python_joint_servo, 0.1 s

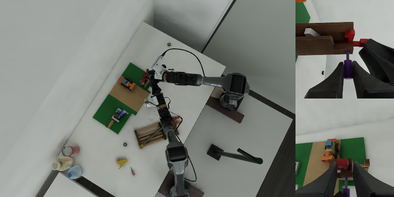R joints 19 98 -68 -20 18 42, 458 -169 170, 73 12 -68, -5 -98 -21, 23. L joints -51 132 -77 -12 -52 -85, 419 -153 128, 76 -65 0, -1 -1 100, 12. Camera 291 131 1440, 8 -14 -99, -86 -50 0
right.servo_j([0.323, 1.704, -1.189, -0.346, 0.309, 0.731])
right.gripper.move(0.023)
left.servo_j([-0.890, 2.303, -1.340, -0.204, -0.910, -1.476])
left.gripper.move(0.012)

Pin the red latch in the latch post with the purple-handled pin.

right.servo_j([0.327, 1.705, -1.188, -0.363, 0.313, 0.748])
right.gripper.move(0.030)
left.servo_j([-0.885, 2.308, -1.356, -0.206, -0.896, -1.472])
left.gripper.move(0.000)
